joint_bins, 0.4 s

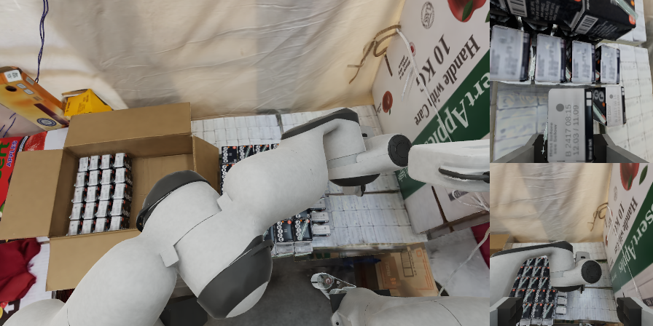R joints 2 -77 5 -149 2 105 50, 237 -271 560, 55 0 -83, 0 -100 0, 78. L joints -52 53 -9 -76 36 131 -123, 430 -315 88, 34 7 -94, 94 -5 33, 32. Camera 111 12 859, 40 -3 -91, -9 -100 0

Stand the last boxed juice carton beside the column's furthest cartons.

128 128 128 128 128 128 128 255 127 129 130 129 127 128 129 92
